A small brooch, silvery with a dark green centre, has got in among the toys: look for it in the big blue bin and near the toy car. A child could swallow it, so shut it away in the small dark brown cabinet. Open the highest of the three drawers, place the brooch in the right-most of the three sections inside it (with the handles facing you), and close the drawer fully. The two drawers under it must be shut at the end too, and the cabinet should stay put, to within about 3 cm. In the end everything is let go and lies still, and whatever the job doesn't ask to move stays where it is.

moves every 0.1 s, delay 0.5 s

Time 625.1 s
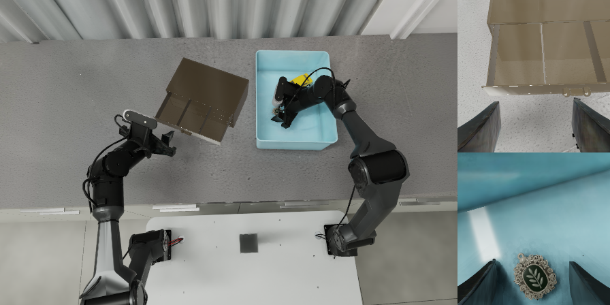C572 R539702352455588513530502595058 L454669322528568568592502461055

R500501500500500500489 L500505502
L501504502
L501504502
L501504502
L500504502
L500504502
L501504501
L501504501
L501503501
L500503501
L500503501
L501503501
L501503501
L501503501
L500503501
L500503501
L501503501
L501503501
L501503501
L501503501
L501503501
L500503501
L500503501
L500503501
L501503501
L501503501
R500485500 L501503501
R500470499500501501490 L501503501
R498449498502505504490 L501503501
R497431497505509507490 L501503501
R496420496508513510490 L500503501
R495416495509515512490 L500503501
R479425490507513511490 L500503501
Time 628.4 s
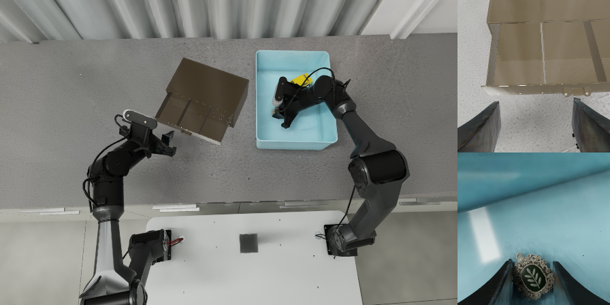C572 R539701352454588512531503595031 L454670322528568568592502461055

R464435485506511510490 L501503501
R447452479504506507490 L501503501
R438464477503503504490 L501503501
R436473481504502501490 L501503501
R436478484504502500490 L501503501
